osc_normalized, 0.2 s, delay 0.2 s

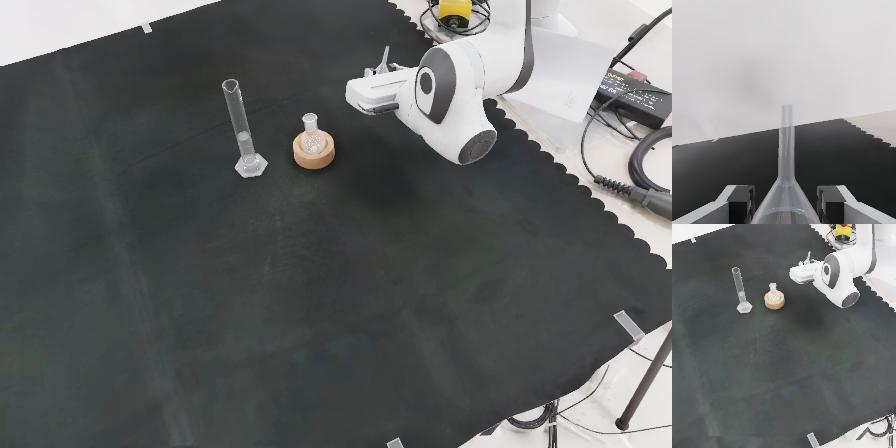R 333 3 125, 2 -99 -15, -99 0 -17, 35. Camera 750 701 748, -23 -54 -80, -89 45 -4

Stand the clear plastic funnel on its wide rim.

[-0.003, 0.000, -0.001, -0.004, -0.004, -0.007, 0.16]
